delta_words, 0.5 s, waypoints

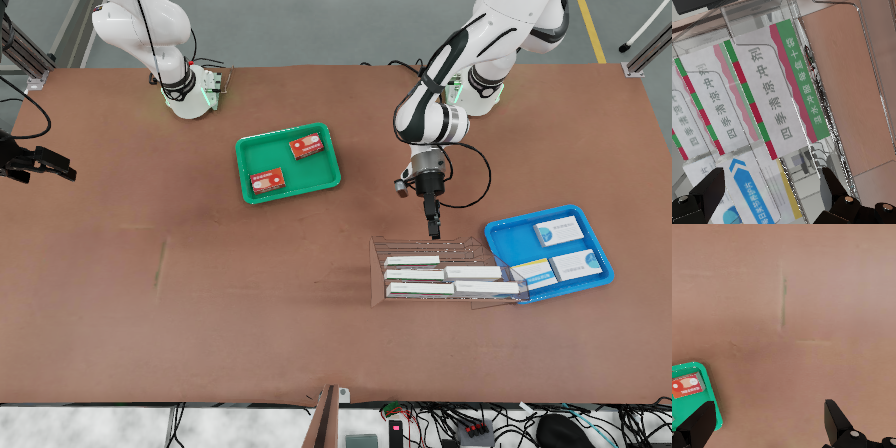R -581 600 315, 1 100 8, -100 1 -4, 89. L 247 840 262, 5 16 -99, 34 92 17, 80. Camera 1052, -1 94 34, 100 1 0

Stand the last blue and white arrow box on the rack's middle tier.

L right 100 up 33 away 37 tipaway 31 ccw 22 tipleft 4 close 1
